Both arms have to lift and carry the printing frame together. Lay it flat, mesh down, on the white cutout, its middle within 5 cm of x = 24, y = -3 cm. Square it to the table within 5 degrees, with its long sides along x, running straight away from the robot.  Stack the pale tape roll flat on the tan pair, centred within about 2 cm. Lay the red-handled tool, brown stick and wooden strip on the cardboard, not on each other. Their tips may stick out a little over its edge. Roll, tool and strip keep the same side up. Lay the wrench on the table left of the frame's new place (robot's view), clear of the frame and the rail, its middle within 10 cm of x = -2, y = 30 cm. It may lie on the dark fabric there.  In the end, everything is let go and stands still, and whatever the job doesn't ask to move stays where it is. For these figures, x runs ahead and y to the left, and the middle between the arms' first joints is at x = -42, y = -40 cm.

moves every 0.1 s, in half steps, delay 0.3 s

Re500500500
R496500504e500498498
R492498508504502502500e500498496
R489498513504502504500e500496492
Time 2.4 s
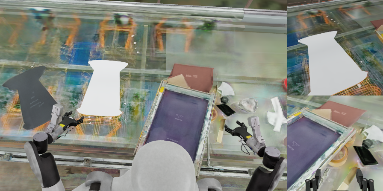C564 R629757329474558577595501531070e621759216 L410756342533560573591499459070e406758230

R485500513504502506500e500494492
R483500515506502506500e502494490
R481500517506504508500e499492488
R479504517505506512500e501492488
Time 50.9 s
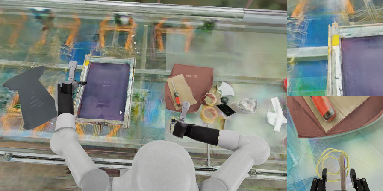C564 R563802345516589543593501463046e623718290 L393794419499576565600507494063e414729301

R502502496
R502502496
R502502496
R502502496
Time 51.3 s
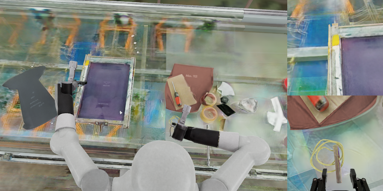C564 R563802340517590541592500461046e624719290 L393794419499576565600507494063e414729301

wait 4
R500508498500498500483
R498514494500496500483
R498516494500494500488
R498514494
R498514494500496500500
R498512496500494500500
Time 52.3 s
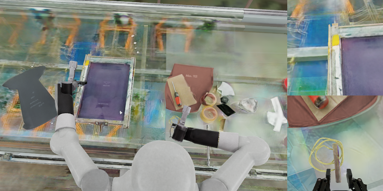C564 R563804340517590541593500462031e624719290 L393794419499576565600507494063e414729301

R498512496
R498510496
R498510496500496500500e498492504
R498508498e498490502
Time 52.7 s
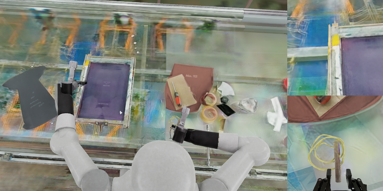C564 R563807339516590541594500465030e624720289 L393794419499576565600507494063e414729301

R498504500
R496506500500496502500
R496508498
R502508498
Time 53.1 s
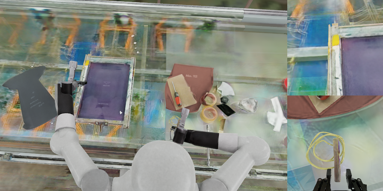C564 R563809338515590541594500467030e624719290 L393794419499576565600507494063e414729301

R500508498500498500500
R498508498500496500500
R498508498
R500508498500498500500
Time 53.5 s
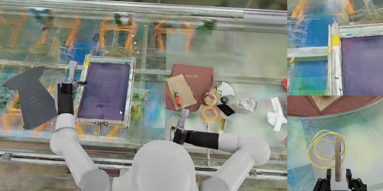C564 R562810337513590541595500468030e624720289 L393794419499576565600507494063e414729301

R500504500
hold
hold
hold
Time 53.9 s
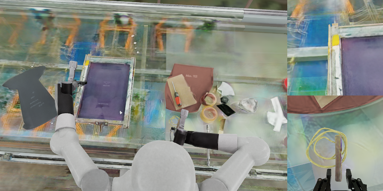C564 R562812337513590542595500470030e624720289 L393794419499576565600507494063e414729301

R500504502502498500470
R500506502502498500470
R500506498500500498481
R500504498498500500488
R500492498498500500488
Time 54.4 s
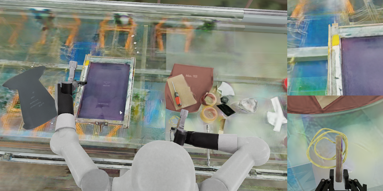C564 R562812337512590542596501471015e624720289 L393794419499576565600507494063e414729301

R500480500500500500488
R500470502
R498466502
R498466502
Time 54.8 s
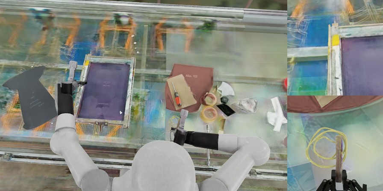C564 R562811336513590542596500471012e624720289 L393794419499576565600507494063e414729301

R498466504
R498466504
R498478504
R498490504
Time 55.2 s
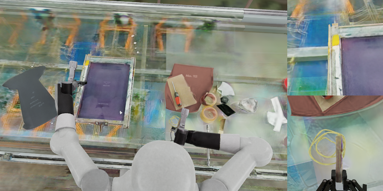C564 R562806336513590542596500471012e625718288 L393794419499576565600507494063e414729301

hold
hold
hold
hold
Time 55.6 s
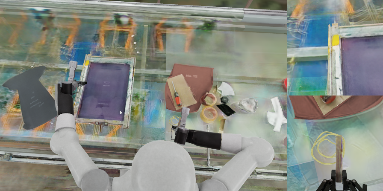C564 R562802337513590542596500471012e626716288 L393794419499576565600507494063e414729301

hold
R498498508e500500500
R494496534506494502490e498502500
R489492571514488505490e498502502
R491488599518482505490e498504502
R494482618520478503490e496506502
R500482628520476503490e496510504
R510482628518474501490e496510504
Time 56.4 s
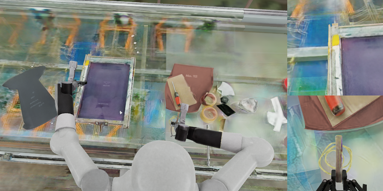C564 R560801347507587549597504478012e626716288 L393794419499576565600507494063e414729301

R524486619516474495490e496510504
R537490608510474494490e494510504
R553500589502476492490e496510504
R572508573496480490490e496510502
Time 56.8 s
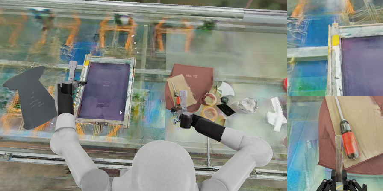C564 R560796372496579561600507499012e625718288 L393794419499576565600507494063e414729301

R579518550488484491490e496510504
R586522532484490493490e496510504
R585524516482494493490e496510502
R580524502480498495490e496508502
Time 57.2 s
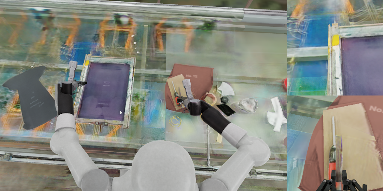C564 R571796389489580559599501517012e624720289 L393794419499576565600507494063e414729301

R566520495482500497490e496506502
R552514493486502499490e498504502
R530510495492502500490e498504500
R512506499e500502500
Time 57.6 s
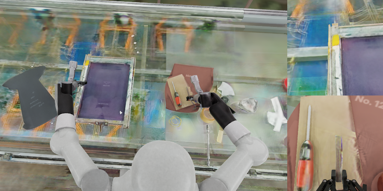C564 R588801391490587547598499522012e624721290 L393794419499576565600507494063e414729301

R502504500
hold
hold
hold
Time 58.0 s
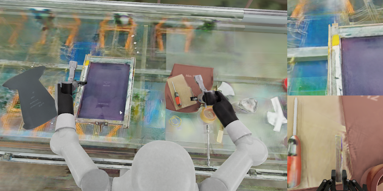C564 R593802391491590543598500521012e623722290 L393794419499576565600507494063e414729301

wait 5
R500508498
R500514498
R500518498
R500516500
R500514500
R500512500
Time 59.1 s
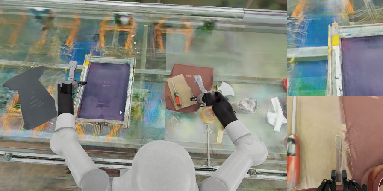C564 R593804391491590543598500521012e623722290 L393794419499576565600507494063e414729301

R500510498
R500510498
R500510500
R500508500
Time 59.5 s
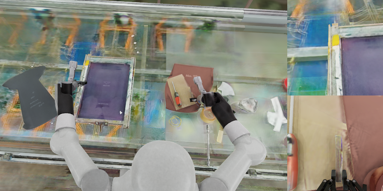C564 R593807390491590543598500521012e623723290 L393794419499576565600507494063e414729301

R500508500
R500508500
R500510500
R500508500
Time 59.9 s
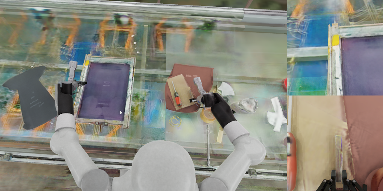C564 R593808390491590543598500521012e622724290 L393794419499576565600507494063e414729301

R500508498
R500508500
R500510500
R500508500
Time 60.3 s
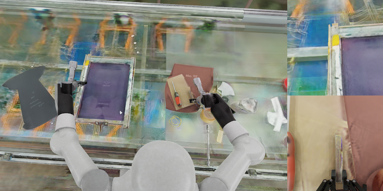C564 R593810390491590543598500521012e622725291 L393794419499576565600507494063e414729301

hold
hold
hold
hold
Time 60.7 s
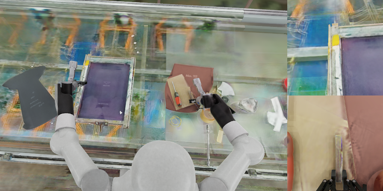C564 R593811390491590543598500521012e622725291 L393794419499576565600507494063e414729301

R500502498500500500520
R500502498500500500520
R500502498498500500517
R504504496498500498505
R506504496
R506504496
